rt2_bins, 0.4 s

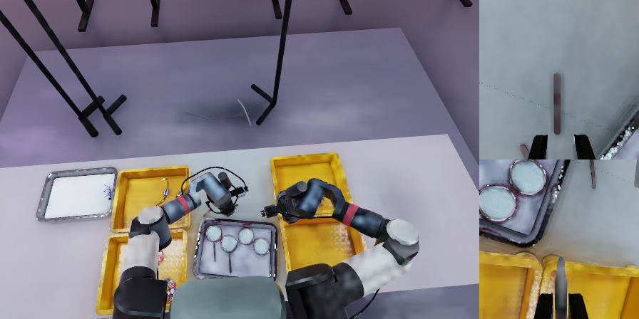R 334 -217 194, 20 24 -95, 94 21 25, 10. L 414 3 57, 6 -16 -98, -93 -37 0, 18. Camera -34 -36 1274, 49 -2 -87, -7 -100 -1

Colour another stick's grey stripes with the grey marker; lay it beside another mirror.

0 128 128 128 128 128 128 255 136 114 97 128 128 128 154
